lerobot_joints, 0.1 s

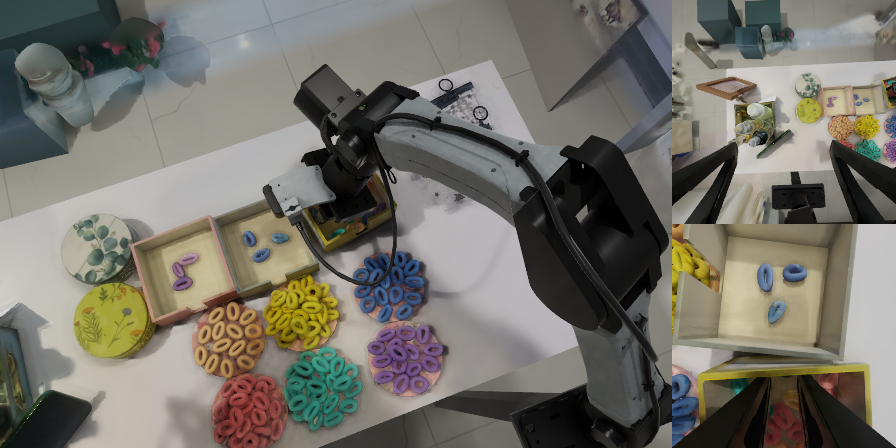R joints 24 129 96 -49 -24 -73, 389 -60 28, -4 42 -90, 99 14 2, 29. L joints 12 77 99 -83 6 12, 279 350 319, 48 -1 -88, -3 -100 -1, 98. Camera 150 -4 759, 28 -10 -96, -35 -94 0
{"right_j1.pos": 24.2, "right_j2.pos": 128.7, "right_j3.pos": 95.9, "right_j4.pos": -48.7, "right_j5.pos": -23.8, "right_j6.pos": -72.5, "right_grip.pos": 29, "left_j1.pos": 12.0, "left_j2.pos": 77.2, "left_j3.pos": 98.9, "left_j4.pos": -83.4, "left_j5.pos": 6.2, "left_j6.pos": 12.1, "left_grip.pos": 100}

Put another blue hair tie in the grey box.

{"right_j1.pos": 24.2, "right_j2.pos": 129.1, "right_j3.pos": 95.8, "right_j4.pos": -48.4, "right_j5.pos": -23.6, "right_j6.pos": -72.9, "right_grip.pos": 30, "left_j1.pos": 12.0, "left_j2.pos": 77.2, "left_j3.pos": 98.9, "left_j4.pos": -83.4, "left_j5.pos": 6.2, "left_j6.pos": 12.1, "left_grip.pos": 100}
